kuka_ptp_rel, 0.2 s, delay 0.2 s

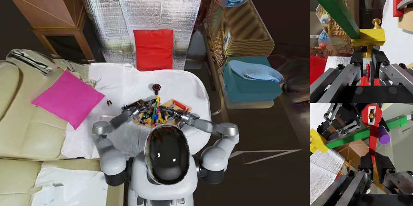R joints -15 52 -68 61 -69 -25 61, 504 -13 234, 37 91 19, -77 18 61, 10. L joints 12 -62 71 -49 35 -21 -50, 611 14 165, 54 -84 -2, -3 0 -100, 16. Camera -80 34 1396, 47 -1 -88, -2 -100 -1

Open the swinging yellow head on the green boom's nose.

R: PTP_REL {A1 -0.86, A2 0.24, A3 1.85, A4 -0.11, A5 -1.61, A6 0.72, A7 -0.56}
R: GRIP(0.0)
L: GRIP(0.0)
